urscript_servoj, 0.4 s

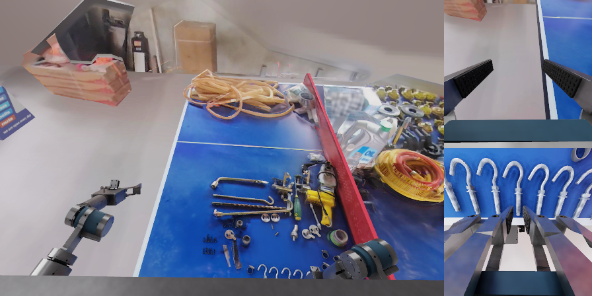R joints 89 -72 -106 -103 18 97 22, 187 -298 23, -1 0 -100, -6 -100 0, 19. L joints -81 -90 103 -100 16 46 -20, 570 401 101, 72 2 -69, 2 -100 0, 93. Torso joints 138. Base. Camera 54 3 898, 69 -1 -73, 1 -100 2
servoj([1.5555, -1.2480, -1.8436, -1.8014, 0.3101, 1.6954, 0.3872]) # right
rq_move(202) # right
servoj([-1.4059, -1.5671, 1.8036, -1.7432, 0.2874, 0.8040, -0.3486]) # left
rq_move(1) # left
set_torso([0.138])
set_base([0.000, 0.000, 0.0000])

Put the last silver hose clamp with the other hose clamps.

servoj([1.6175, -1.2568, -1.8550, -1.8995, 0.3237, 1.8482, 0.3416]) # right
rq_move(182) # right
set_base([0.000, 0.000, 0.0001])
